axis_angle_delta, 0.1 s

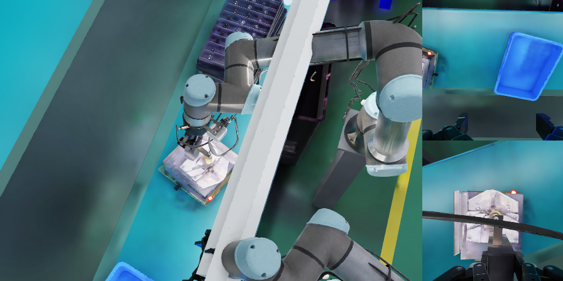R 510 0 240, 6 3 -100, 33 94 5, 36. L 378 369 420, 46 2 -89, -2 100 1, 88. Camera 261 574 1660, 13 -38 -92, -95 -33 0

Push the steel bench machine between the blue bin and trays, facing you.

right position: -0.2 0.5 0.2; rotation: 0.00 -0.05 1.00 2.1; gripper: 0.1
